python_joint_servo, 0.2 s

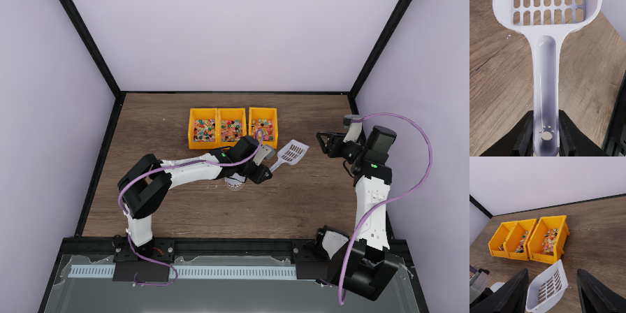R joints -22 58 48 -24 -46 0, 316 -297 265, 80 45 -39, 29 -87 -40, 43. L joints -54 108 72 -10 20 -19, 250 -124 112, 11 -72 -69, -71 -54 45, 19. Camera -166 -5 953, 50 0 -86, 0 -100 0
right.servo_j([-0.381, 1.015, 0.845, -0.420, -0.808, -0.005])
right.gripper.move(0.043)
left.servo_j([-0.941, 1.888, 1.252, -0.177, 0.356, -0.324])
left.gripper.move(0.019)

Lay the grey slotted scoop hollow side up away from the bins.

right.servo_j([-0.492, 0.973, 0.745, -0.248, -0.658, -0.244])
right.gripper.move(0.044)
left.servo_j([-1.091, 2.107, 1.494, -0.396, 0.046, -0.102])
left.gripper.move(0.000)
